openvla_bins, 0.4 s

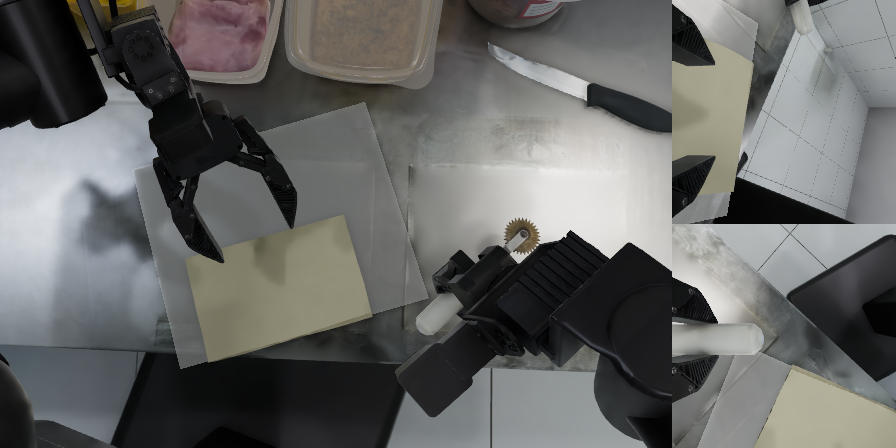R 137 81 767, -11 9 99, -65 -76 0, 27. L -90 19 767, 38 78 49, -89 45 -3, 81. Camera 855, -4 -13 -99

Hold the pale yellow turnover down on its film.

141 120 136 128 138 129 0 128 128 128 128 128 128 197
